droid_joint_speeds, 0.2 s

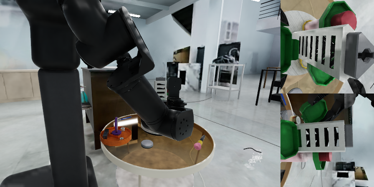R joints -16 -34 50 -52 -43 -42 51, 412 -138 185, 40 91 -11, 91 -41 -4, 94. L joints -41 44 -70 -112 63 44 15, 402 13 193, 37 -53 -76, -78 -62 6, 78. Camera -2 -698 377, 44 87 -21, 89 -45 1

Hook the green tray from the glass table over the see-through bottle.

[-0.07, 0.01, 0.03, 0.05, 0.09, 0.00, 0.01, 0.00, 0.15, -0.02, 0.09, -0.02, -0.22, -0.01, -0.01, 0.34]
